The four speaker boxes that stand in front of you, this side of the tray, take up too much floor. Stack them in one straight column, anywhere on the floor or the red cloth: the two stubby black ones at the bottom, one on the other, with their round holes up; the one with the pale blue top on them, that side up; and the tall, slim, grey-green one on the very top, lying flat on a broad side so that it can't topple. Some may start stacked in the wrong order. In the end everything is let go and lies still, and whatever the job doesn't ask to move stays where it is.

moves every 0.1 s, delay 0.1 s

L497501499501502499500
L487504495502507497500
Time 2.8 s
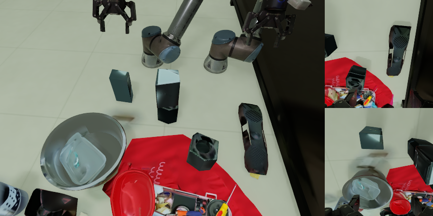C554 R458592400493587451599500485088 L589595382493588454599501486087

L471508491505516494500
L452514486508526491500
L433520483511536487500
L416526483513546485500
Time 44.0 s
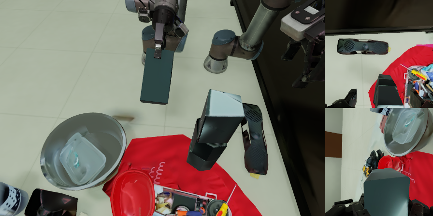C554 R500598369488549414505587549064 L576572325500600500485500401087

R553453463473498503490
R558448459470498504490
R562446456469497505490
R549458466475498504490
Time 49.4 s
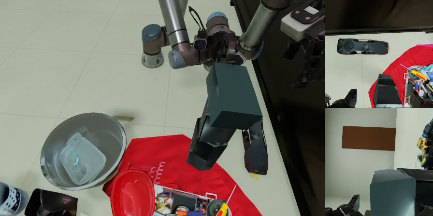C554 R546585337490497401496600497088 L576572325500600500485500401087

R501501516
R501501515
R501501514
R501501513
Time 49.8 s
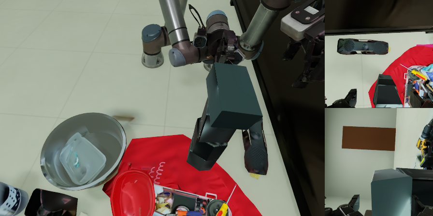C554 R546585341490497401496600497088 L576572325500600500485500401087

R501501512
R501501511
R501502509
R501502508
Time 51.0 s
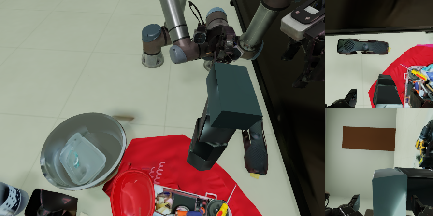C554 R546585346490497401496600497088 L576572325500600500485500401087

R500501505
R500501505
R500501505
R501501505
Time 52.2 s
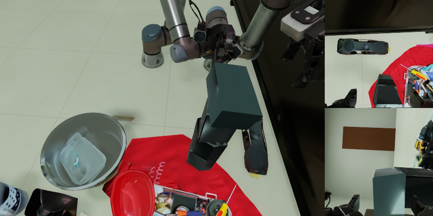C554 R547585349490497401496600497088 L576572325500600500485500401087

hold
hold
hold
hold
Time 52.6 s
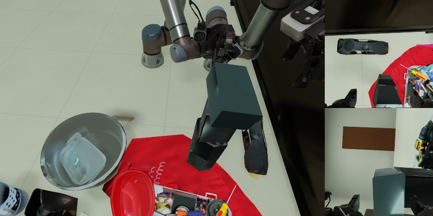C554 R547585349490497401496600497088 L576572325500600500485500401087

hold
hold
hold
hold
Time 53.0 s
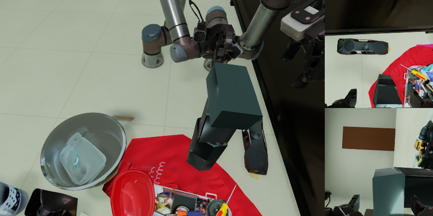C554 R547585349490497401496600497088 L576572325500600500485500401087

done
